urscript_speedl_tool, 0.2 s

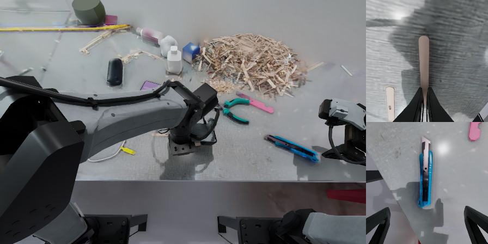R 385 429 164, -24 97 9, 42 2 91, 97. L -8 529 177, -2 100 -2, 17 -2 -99, 8. Camera 547, 0 90 44, 100 0 0

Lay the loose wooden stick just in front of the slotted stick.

speedl(in_tool([0.000, 0.000, 0.000, 0.00, 0.00, 0.00]), a=5) # right
rq_move(0) # right
speedl(in_tool([-0.118, -0.058, -0.013, 0.00, 0.01, 0.38]), a=5) # left
rq_move(255) # left
